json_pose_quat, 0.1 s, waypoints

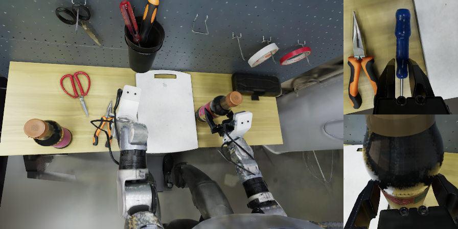R 307 -114 100, 90 25 -35, 26 -96 -2, 63. L 276 173 46, 28 -7 -96, -22 -98 1, 17. Camera 152 201 716, 21 -25 -95, -3 -97 25
{"right": {"position": [0.307, -0.114, 0.100], "rotation": [0.083, -0.816, -0.104, -0.563], "gripper": 0.063}, "left": {"position": [0.276, 0.173, 0.046], "rotation": [0.019, 0.983, -0.108, 0.145], "gripper": 0.017}}

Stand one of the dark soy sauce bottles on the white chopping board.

{"right": {"rotation": [0.082, -0.816, -0.108, -0.561], "gripper": 0.021}, "left": {"position": [0.280, 0.181, 0.028], "rotation": [0.015, 0.984, -0.092, 0.151], "gripper": 0.000}}
